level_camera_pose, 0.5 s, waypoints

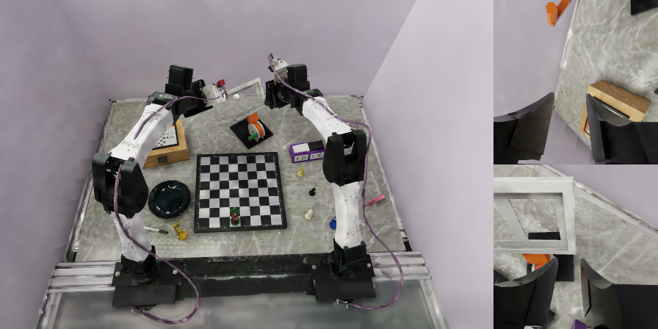R 108 789 772, -49 54 68, 83 5 56, 32. L -171 713 687, 24 63 74, 32 67 -68, 44. Camera 953, 2 86 52, 100 -2 0
R527697443451554568583505556032 L457678422524563574532567432044

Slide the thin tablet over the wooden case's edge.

R527693443450551570582503557032 L442683417524563574557552437028
